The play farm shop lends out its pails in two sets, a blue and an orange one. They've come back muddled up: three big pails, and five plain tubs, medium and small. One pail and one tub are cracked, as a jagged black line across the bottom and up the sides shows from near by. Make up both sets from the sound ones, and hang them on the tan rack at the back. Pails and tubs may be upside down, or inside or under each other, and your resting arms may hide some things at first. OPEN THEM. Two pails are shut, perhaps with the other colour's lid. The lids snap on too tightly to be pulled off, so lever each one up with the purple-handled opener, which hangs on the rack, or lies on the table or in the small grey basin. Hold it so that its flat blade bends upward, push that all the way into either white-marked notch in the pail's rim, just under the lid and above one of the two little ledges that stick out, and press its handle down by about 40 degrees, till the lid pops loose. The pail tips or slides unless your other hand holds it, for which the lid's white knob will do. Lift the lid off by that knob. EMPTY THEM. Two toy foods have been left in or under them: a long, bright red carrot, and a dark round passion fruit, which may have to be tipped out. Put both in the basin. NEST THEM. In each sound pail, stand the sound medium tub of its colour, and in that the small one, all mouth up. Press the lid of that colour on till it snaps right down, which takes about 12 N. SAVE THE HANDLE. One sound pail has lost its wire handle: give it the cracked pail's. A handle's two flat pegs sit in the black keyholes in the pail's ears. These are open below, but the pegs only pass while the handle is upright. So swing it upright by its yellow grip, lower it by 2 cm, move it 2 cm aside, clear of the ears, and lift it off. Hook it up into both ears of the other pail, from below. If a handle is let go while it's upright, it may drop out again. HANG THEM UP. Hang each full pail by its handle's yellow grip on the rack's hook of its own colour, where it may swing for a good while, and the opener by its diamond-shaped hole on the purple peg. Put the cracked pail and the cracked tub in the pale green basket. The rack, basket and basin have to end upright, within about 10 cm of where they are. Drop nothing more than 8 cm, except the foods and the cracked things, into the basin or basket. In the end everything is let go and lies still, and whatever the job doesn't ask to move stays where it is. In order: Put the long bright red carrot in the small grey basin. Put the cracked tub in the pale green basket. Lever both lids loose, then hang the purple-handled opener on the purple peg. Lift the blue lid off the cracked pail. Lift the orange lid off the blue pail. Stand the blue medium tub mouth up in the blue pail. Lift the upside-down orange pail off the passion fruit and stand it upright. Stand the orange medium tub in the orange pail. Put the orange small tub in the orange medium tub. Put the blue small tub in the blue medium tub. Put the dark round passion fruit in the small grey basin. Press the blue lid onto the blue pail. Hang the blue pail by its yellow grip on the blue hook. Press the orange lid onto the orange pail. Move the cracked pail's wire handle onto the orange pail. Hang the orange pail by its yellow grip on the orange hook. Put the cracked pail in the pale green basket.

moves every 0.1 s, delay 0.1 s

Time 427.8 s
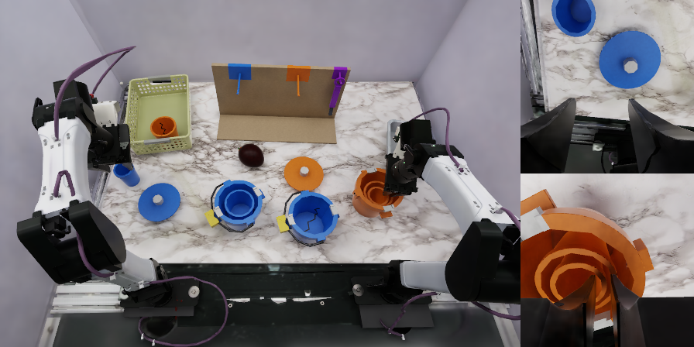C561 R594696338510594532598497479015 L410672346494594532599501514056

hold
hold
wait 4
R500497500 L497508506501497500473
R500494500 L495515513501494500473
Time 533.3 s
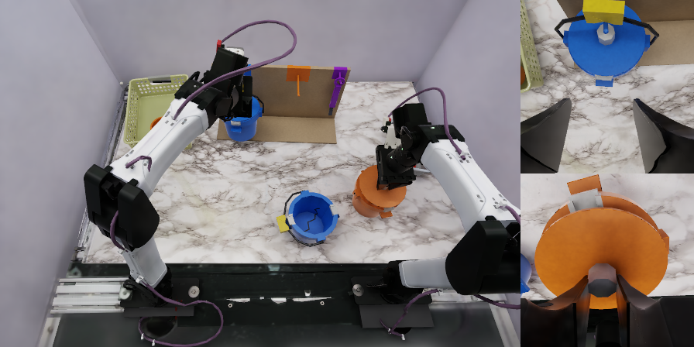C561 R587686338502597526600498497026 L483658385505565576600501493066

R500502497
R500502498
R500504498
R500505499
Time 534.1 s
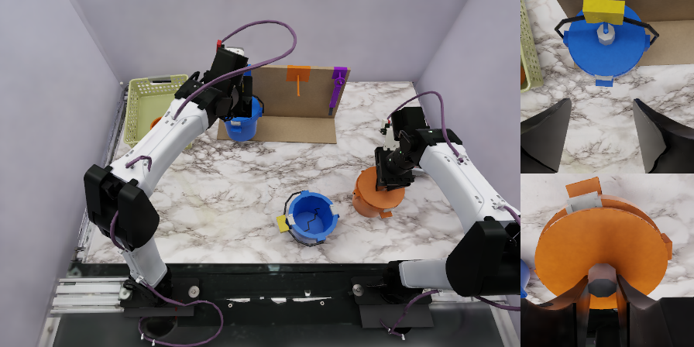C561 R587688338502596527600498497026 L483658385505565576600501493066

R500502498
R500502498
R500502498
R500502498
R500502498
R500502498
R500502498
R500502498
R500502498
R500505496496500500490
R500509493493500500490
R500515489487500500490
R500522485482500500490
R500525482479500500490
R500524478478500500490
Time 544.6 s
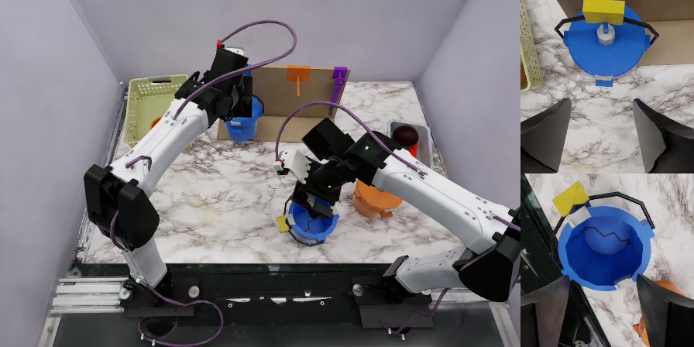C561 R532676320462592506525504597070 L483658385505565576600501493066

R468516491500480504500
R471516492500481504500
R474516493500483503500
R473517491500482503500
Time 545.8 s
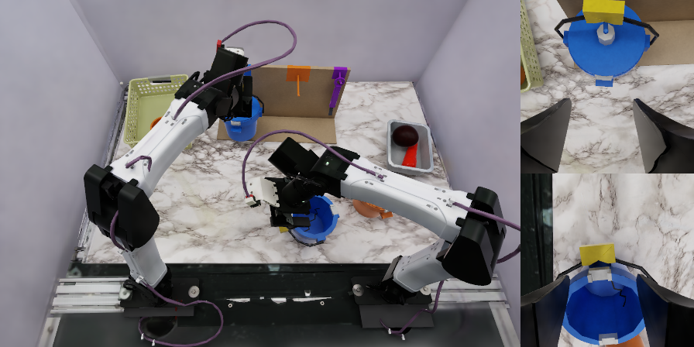C561 R517683316455589495486499599070 L483658385505565576600501493066

R492515494497492501500
R493514494497493500500
R494512494497495500500
R495510494497496500500
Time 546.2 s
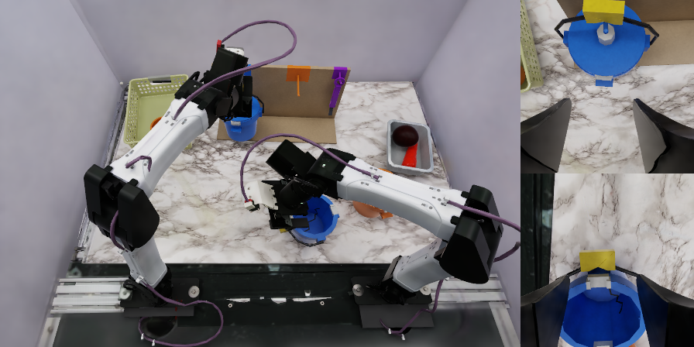C561 R515685316455589493480498598070 L483658385505565576600501493066

R496509495497497500500
R496508494496498500500
R497508494496498499500
R497507495496498499500
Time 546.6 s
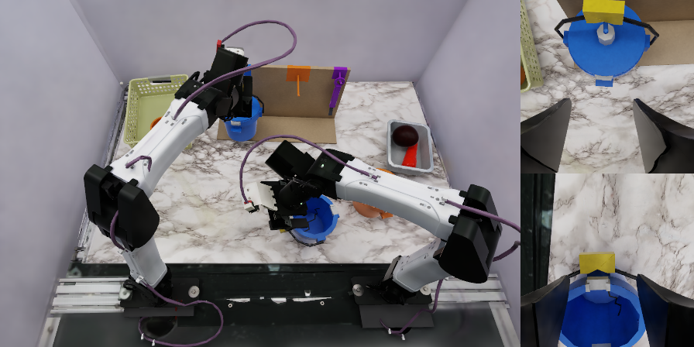C561 R515686315455589491479499598070 L483658385505565576600501493066

R498506496
R499502498
hold
hold
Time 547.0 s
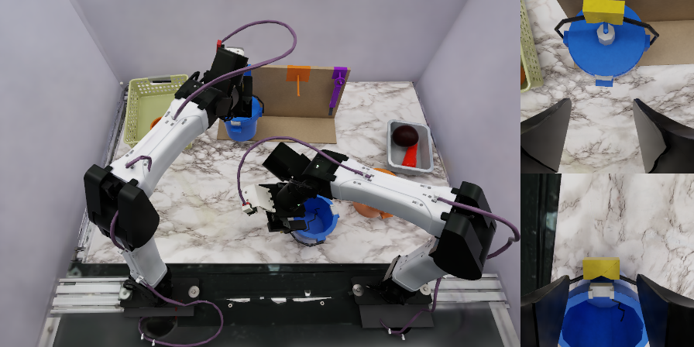C561 R514688314456589488478502597070 L483658385505565576600501493066

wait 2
R501505500
R501512499
R501518499
R501520499
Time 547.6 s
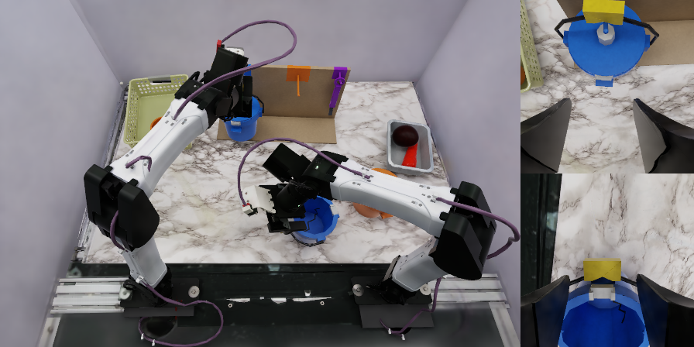C561 R515690313456589487478503597070 L483658385505565576600501493066

R498517501
R497512502502501502500
R496510503
R497509503
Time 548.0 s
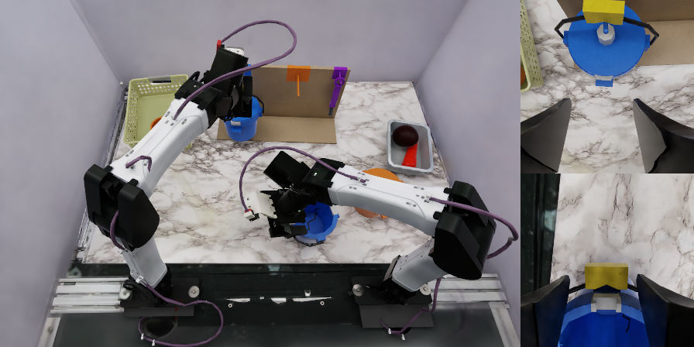C561 R515695313456589487477503597070 L483658385505565576600501493066

R497509503
R498509503
R499509502
R499510502
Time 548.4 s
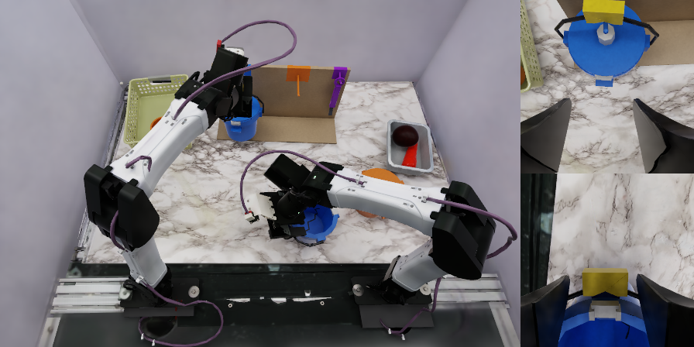C561 R515697313455589488477502597070 L483658385505565576600501493066

R499507502
R499505502
R499503502
R499502502
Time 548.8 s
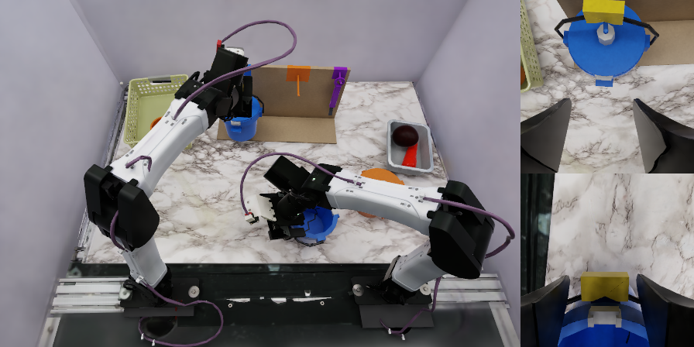C561 R515698313455589488477501597070 L483658385505565576600501493066

R500502502
R500503501
R500502501
R501502501
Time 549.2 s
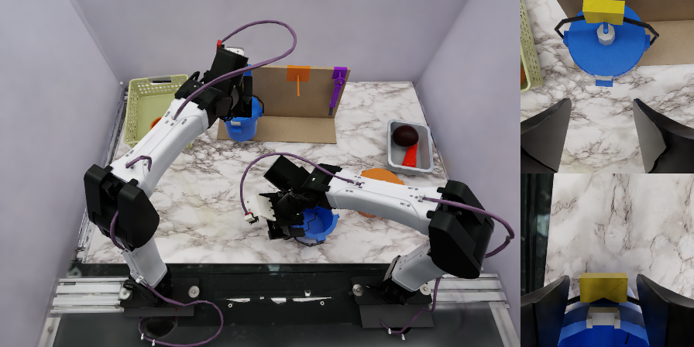C561 R514699313455588488477501597070 L483658385505565576600501493066

hold
hold
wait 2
R501500501500501499495
R501500501500501499495
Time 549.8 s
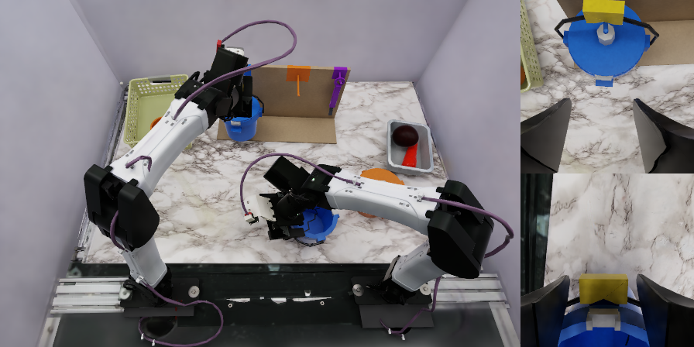C561 R514699313455588488477501597069 L483658385505565576600501493066

R501500501500501499495
R500500501500500500495
R500499501501500500495
R500499501500500500495
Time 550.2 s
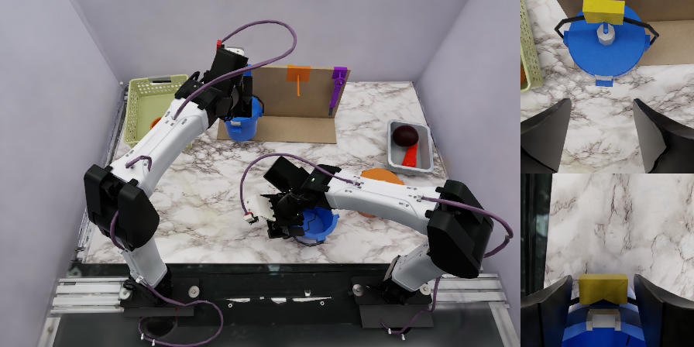C561 R515699313455589488478502598062 L483658385505565576600501493066

R500499501500500500495
R500499500500500500495
R500499500500500500495
R500499500500500500495
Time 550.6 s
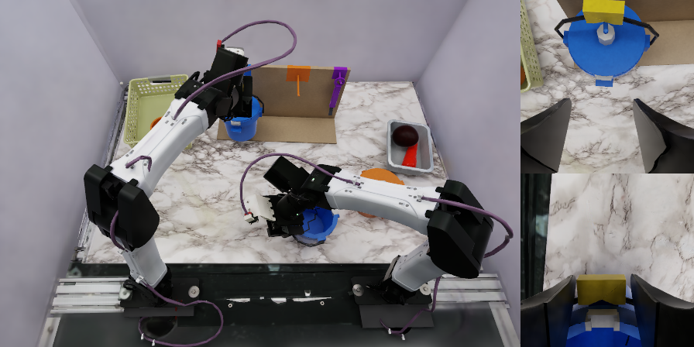C561 R514699314455589489478501598057 L483658385505565576600501493066

R501499500500500500495
R501499500500500500495
R501499500500500500495
R501499500500500500495
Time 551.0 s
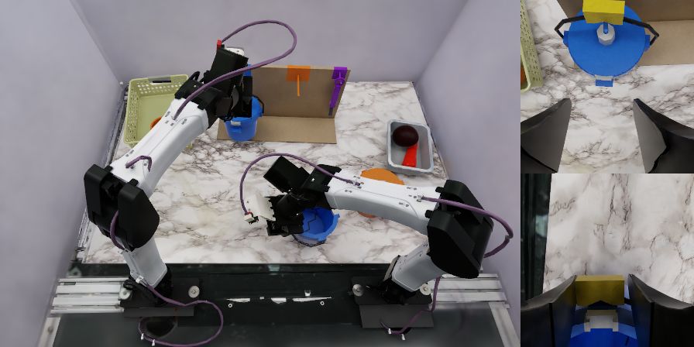C561 R514699314455589489478501598050 L483658385505565576600501493066

R501500500500500500495
R501500500500500500495
R500500500500500500495
R500499500500500500495
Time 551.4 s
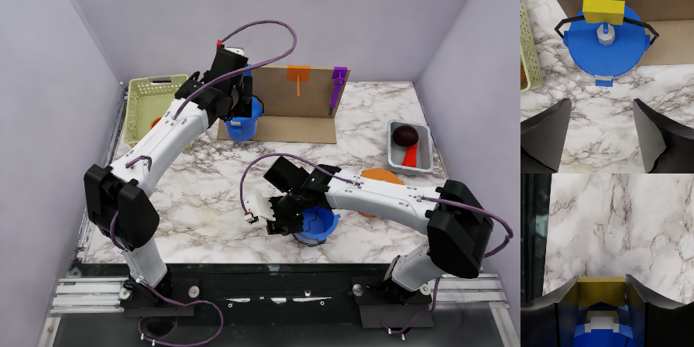C561 R514699313455589489478501598044 L483658385505565576600501493066

R500499500500500500495
R500500500500500500495
R500500500500500500495
R500499500500500500508
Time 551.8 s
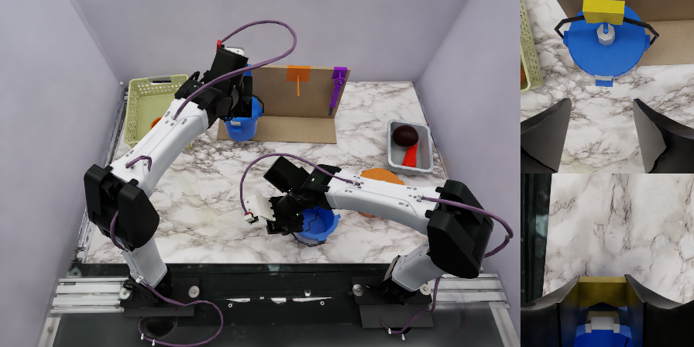C561 R515699313455589489478501598044 L483658385505565576600501493066

hold
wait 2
R499495500
R499490499
R499481500500500501500
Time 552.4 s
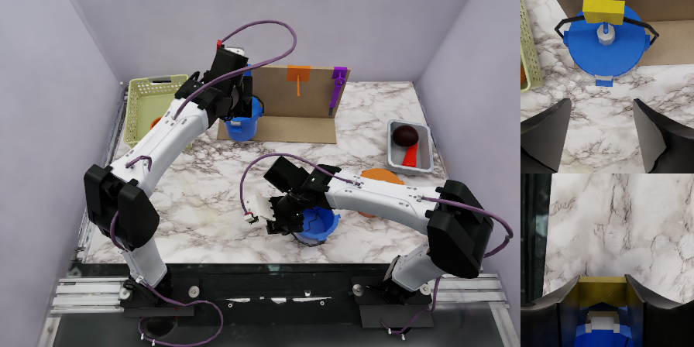C561 R515699313456589488478502598044 L483658385505565576600501493066

R498473501500500503500
R498466502500500504500
R500463502500500506500
R503461501500499506500
